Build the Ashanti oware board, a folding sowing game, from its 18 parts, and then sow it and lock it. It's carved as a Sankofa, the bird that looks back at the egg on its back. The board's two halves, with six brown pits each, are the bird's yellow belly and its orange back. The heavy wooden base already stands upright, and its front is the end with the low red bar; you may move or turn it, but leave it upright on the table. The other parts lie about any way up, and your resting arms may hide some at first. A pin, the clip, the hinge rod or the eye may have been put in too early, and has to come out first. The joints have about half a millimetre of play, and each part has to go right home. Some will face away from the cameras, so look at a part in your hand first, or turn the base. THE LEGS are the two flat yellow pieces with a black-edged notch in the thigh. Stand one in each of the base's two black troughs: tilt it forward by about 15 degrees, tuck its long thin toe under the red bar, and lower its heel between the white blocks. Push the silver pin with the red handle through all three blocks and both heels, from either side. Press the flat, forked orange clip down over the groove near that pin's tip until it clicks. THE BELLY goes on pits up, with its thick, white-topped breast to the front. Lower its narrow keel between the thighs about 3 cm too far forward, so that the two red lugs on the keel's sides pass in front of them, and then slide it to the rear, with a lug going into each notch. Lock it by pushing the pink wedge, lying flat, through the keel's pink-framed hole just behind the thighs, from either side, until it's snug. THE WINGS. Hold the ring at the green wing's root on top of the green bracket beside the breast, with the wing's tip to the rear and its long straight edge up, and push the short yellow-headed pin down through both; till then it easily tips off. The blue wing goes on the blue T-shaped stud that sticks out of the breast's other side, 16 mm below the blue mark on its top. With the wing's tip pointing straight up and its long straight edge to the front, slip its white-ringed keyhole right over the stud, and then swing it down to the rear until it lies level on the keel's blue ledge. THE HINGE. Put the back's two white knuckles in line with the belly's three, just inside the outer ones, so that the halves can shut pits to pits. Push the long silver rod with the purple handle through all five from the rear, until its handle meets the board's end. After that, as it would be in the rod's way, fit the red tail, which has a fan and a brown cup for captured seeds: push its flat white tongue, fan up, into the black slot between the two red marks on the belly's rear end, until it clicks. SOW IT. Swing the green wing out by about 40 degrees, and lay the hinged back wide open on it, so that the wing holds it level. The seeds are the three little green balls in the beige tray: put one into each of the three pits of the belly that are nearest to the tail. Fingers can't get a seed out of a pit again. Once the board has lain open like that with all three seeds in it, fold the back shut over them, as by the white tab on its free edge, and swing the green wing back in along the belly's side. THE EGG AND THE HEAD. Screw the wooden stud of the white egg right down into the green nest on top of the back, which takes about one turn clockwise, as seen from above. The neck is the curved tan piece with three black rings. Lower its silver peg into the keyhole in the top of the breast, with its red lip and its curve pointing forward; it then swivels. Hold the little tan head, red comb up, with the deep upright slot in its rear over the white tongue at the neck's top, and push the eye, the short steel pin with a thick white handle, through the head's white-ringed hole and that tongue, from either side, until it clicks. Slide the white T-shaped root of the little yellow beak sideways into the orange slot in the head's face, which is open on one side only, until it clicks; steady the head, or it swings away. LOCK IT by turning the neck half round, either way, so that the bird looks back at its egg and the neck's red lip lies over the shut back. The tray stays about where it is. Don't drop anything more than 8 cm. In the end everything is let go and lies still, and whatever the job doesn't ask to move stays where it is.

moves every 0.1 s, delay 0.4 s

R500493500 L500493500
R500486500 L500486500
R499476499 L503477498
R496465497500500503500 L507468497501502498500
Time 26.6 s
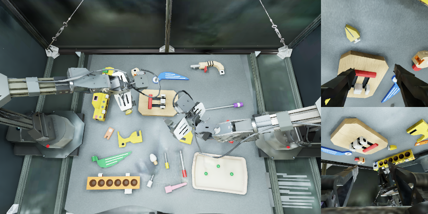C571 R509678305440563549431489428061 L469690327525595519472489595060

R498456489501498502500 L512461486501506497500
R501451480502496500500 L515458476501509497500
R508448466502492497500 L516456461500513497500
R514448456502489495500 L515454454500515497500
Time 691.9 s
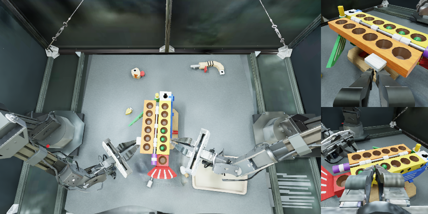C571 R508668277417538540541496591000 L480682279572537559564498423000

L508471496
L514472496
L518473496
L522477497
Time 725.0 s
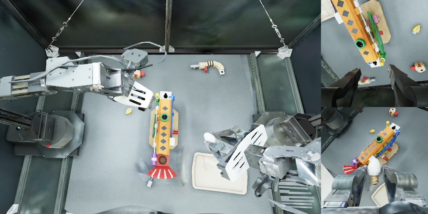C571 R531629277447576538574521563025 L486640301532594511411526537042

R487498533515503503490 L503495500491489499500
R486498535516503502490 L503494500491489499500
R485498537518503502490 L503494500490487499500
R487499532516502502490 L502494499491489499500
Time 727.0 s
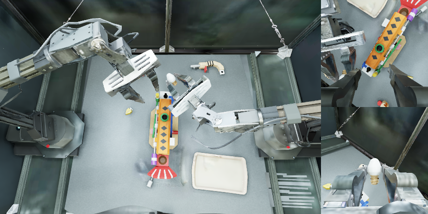C571 R508647329447536577576479562025 L493629304540590484419526448042

R501497503 L505492505484484502500
R501496502 L505492505483484502500
R501495502 L505493505483485503500
R501495501 L505493507483485503500
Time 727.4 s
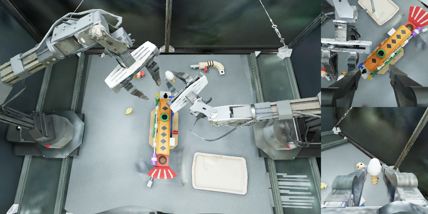C571 R508652333448537577575479562025 L495627306543587476432514428042

R501495502 L505494508483485503500
R501495502 L504494508483485503500
R501496502 L504494508483485504500
R501497500 L504496508482485504500
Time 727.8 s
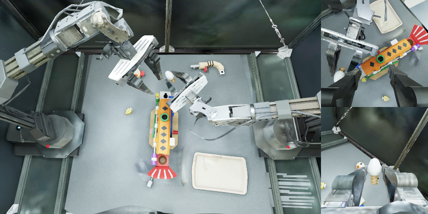C571 R508652333447537577575478562025 L498625309546583469448497415042

R501497500 L504496509482486504500
R501498500 L504497511482486504500
L504498512482486504500
L504501512481486505500
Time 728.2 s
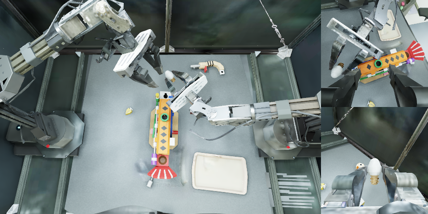C571 R508651333447536577575478562025 L500623313549579463467477409042

L504501513481486505500
L504503514481486505500
L504505515482487505500
L503510516482487505500
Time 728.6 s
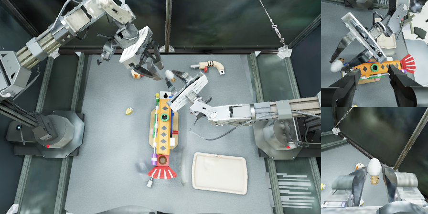C571 R508651333447536577575478562025 L501624319552573457486457411042

L503513516482487505500
L502518516482488506500
L501522515483489506500
L500524512486491506500
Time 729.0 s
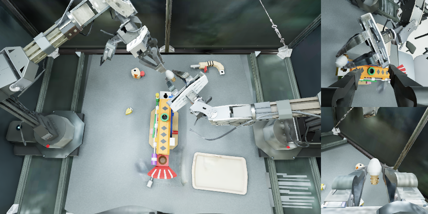C571 R508651333447536577575478562025 L503626326556568452504440420042

L499522508488493505500
L498518505490494504500
L498516503492495503500
L498513501494497502500
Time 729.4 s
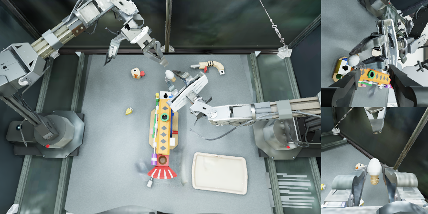C571 R508651333447536577575478562025 L504633333558563449519428433042

L498511499495498502500
L498509499495498501500
L498507498496499501500
L498507498496499501500
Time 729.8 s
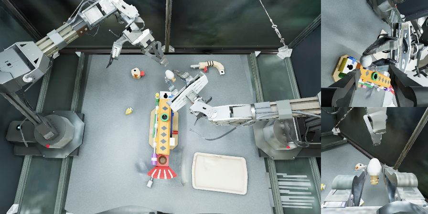C571 R508651333447536577575478562025 L504639336559562448525425439042

L498507497496499501500
L498507497496499501500
L498504497497499501500
L498502496
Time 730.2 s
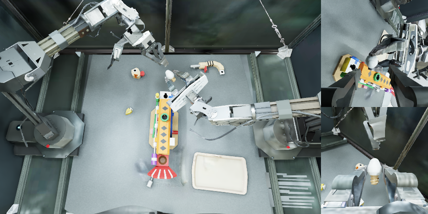C571 R508651333447536577575478562025 L503642337559562448527424441042

L498500496
L498500495
L498500495
L498500495
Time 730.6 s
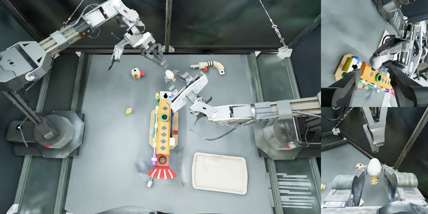C571 R508651333447536577575478562025 L503644337559562448529424442042

L499499496
L499497497
L499496498
L499497498
L499497499
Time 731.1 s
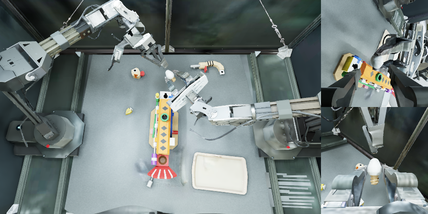C571 R508651333447536577575478562025 L503645337559561447529423443042

L500497499
L500498499
hold
hold
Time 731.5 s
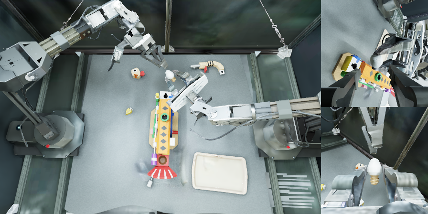C571 R508651333447536577575478562025 L503645336559561447529423443042

hold
hold
L503503497
L507506494
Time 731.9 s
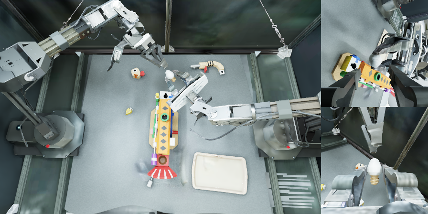C571 R508651333447536577575478562025 L503645336559561447529423443042

L510509491
L512510488
L509510491
L508509493
L507510495
L505509496
L505510496
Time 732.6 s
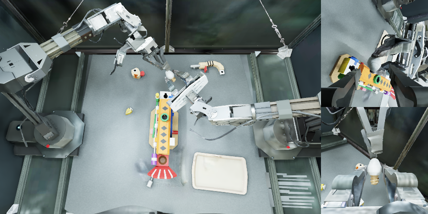C571 R508651333447536577575478562025 L506646333560561448529423443042

L506511496
L506511496
L507511494
L507512495
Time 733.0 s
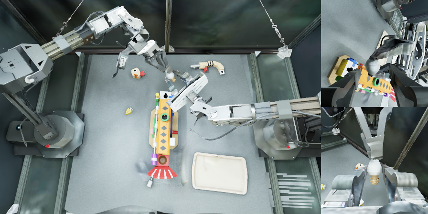C571 R508651333447536577575478562025 L507647332560561448529423443042

L506511496
L504510497
L503509498
L502509499
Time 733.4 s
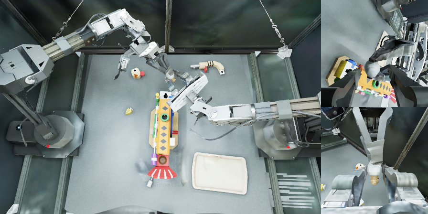C571 R508651333447536577575478562025 L508648331560561448529423443042

L502508499
L502505499
L501504499
L501502499
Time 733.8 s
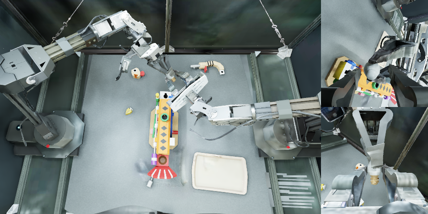C571 R508651333447536577575478562025 L509649331560561448529423443042

hold
hold
hold
hold
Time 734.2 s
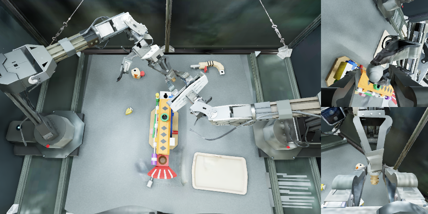C571 R508651333447536577575478562025 L510651330559561447529423443042

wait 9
L500500500500501500460
L500500500500501500460
L500499501500500500472
L500500501501500500475
L500499501501500500475
L500499501501500500475
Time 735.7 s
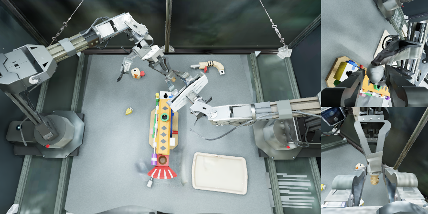C571 R508651333447536577576478562025 L510651330559561447529423444025

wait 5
R500499500499500500514
R500499500499500500512
R500500500499500500510
hold
L501498500
hold
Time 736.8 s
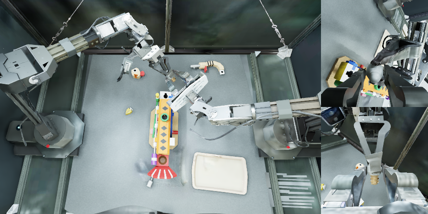C571 R508651333448536577576478562035 L509652330558562448529424442025

R502497496
R505495491
R509494487
R510496484
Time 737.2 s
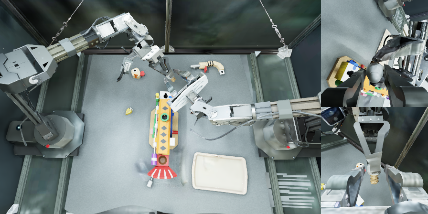C571 R508651333447536577575478562035 L510651330559562447529424442025

R509499484
R507501488
R506502490
R506503491
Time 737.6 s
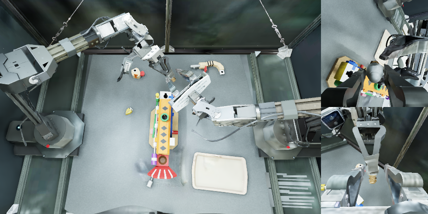C571 R510648330447536577576480561035 L510651330559561447529423443025

R506502490
R506502490
R506502490
R505502492
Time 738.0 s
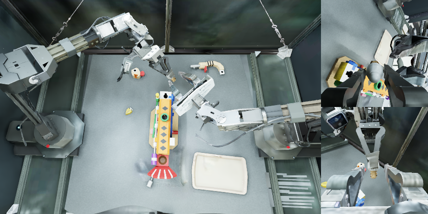C571 R512646328447536577576480561035 L510651330559561447529423443025

R503504494
R501505496
R501506497
R501506497
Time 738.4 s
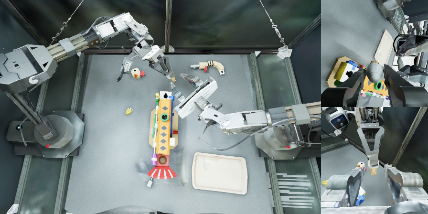C571 R514645325447536577576480562035 L510651330559561447529423443025

R501505497
R500503498
R500502499
R500502499
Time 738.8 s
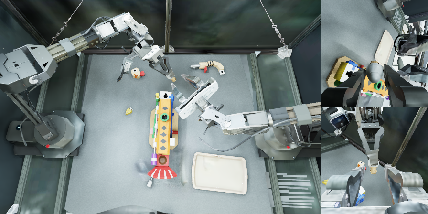C571 R514646325447536577576479562035 L510651330559561447529423443025

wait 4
R503496498499501501500
R506490496498503503500
R510486496495505505500
R512481497493507508500
R514479499490510512500
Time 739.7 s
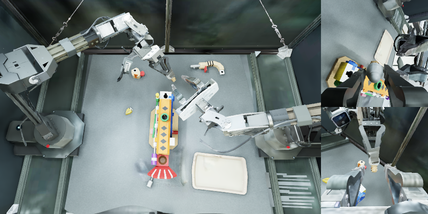C571 R515646324448537577576479562035 L510651330559561447529423443025

R516479500488512514500
R517481501486513515500 L500495498501502500490
R517482501486513515500 L500490495502503501490
R517484501485514515500 L500490489505507502490
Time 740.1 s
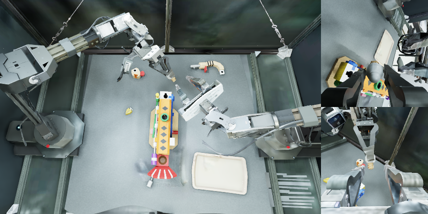C571 R519643323452539578581487557035 L510651330559561447529423443025

R517486500485514515500 L500493482507510503490
R516487499485514515500 L499497476510513505490
R516488498485513515500 L498500474512515506490
R517490497484514515500 L497503473514516506490
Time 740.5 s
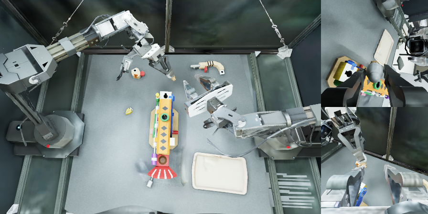C571 R526640323458545579590508543035 L510649329557563447528425440025

R516489497484514515500 L496505473514516507490
R516491497484514514500 L495506475515517507490
R516491497484514514500 L495506475516517507490
R516492496484515514500 L495508478516517507490
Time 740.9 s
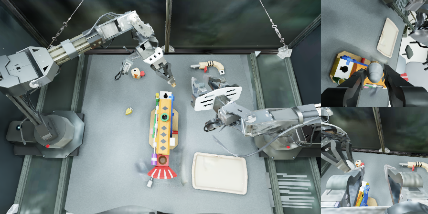C571 R532637323464553577593528525035 L509648321544573448521435427025

R516493496484516514500 L494508479517517506490
R516493495484516513500 L494508481517517506490
R516493494484515513500 L494507482517516506490
R516493493484515513500 L494507484518516506490
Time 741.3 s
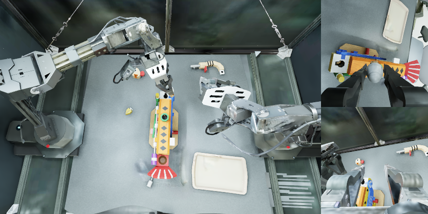C571 R538636320468562572590543503035 L508649312528585455511451414025

R515493492483516513500 L494507485518516506490
R515494491483516513500 L494506486517515505490
R515494490483516512500 L495506488517514505490
R514494488483516512500 L496506490516513504490
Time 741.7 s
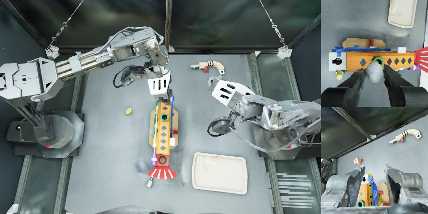C571 R545635317472570565583552479035 L506651306515594469496469405025

R514494487483516512500 L496507492514512504490
R513494486483516511500 L497510494512511503490
R513493485483516510500 L497511496511509503490
R513493484483516510500 L497515498508506502490
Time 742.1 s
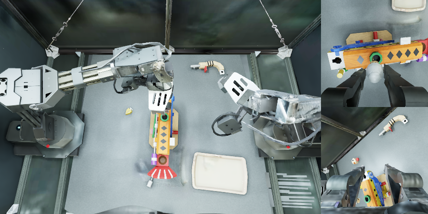C571 R551635314474579556570555455035 L505652301506599486482487403025

R513493483482516510500 L496520499506505503490
R513493482482516509500 L496519501503503502490
R513493481482516509500 L496517502502502502490
R513493480482516508500 L496511502502502502490
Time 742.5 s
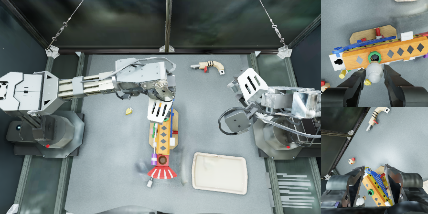C571 R556634308475586545555551433035 L505655298503600497473498404025

R513492479481516508500 L496506502502502501490
R513493478481516507500 L497504501
R513493478481516507500 L496503501
R512494479482515505500 L496502501
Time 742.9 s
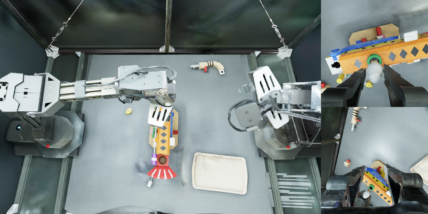C571 R562633301475592531537539416035 L505659298502600498472499404025

R510496480484513504500 L496502501
R505497487489509503500 L497500501
R504499488491507503500
R504502489491507502500
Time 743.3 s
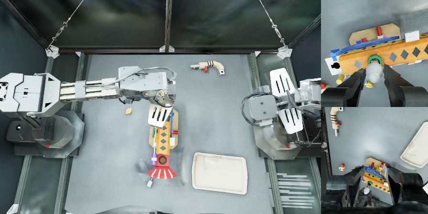C571 R568631294473595516519522404035 L504660298502600499472499404025

R504503490491507501500
R501503493494505500500
R500505495496505500500
R499507496496504500500
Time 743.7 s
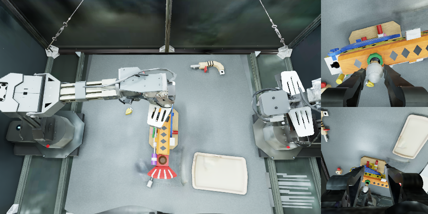C571 R571630290471595508510511401035 L504661298501600500471500404025

R499508495496503500500
R498508495496503500500
R498508495496504500500
R498505496496503500500
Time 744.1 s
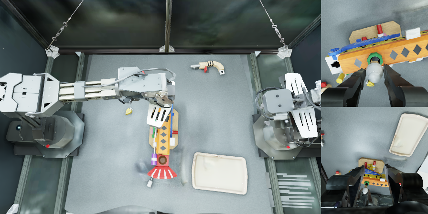C571 R573631288471595505506507400035 L504660298501600500470500404025

R497503498497502500500
R496502499498502501500
R496501499
R496501499
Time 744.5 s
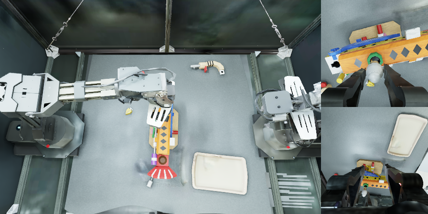C571 R574633287471596502504504400035 L504660298501600500470500404025

R496502499
R496501499
R497501500
hold
